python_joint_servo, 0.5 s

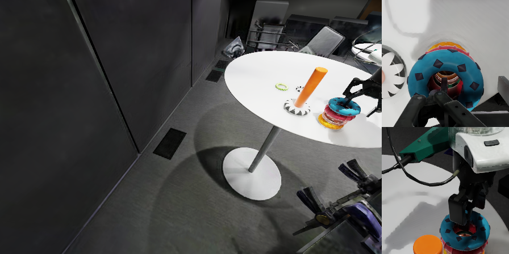R joints -67 16 37 -145 -24 156 -116, 412 -205 93, 1 -1 -100, -95 -30 -1, 68. Camera 282 521 452, 62 -29 -73, -42 -91 0
arm.servo_j([-1.167, 0.283, 0.640, -2.522, -0.426, 2.720, -2.016])
arm.gripper.move(0.068)

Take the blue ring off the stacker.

arm.servo_j([-1.166, 0.291, 0.637, -2.518, -0.430, 2.720, -2.013])
arm.gripper.move(0.064)
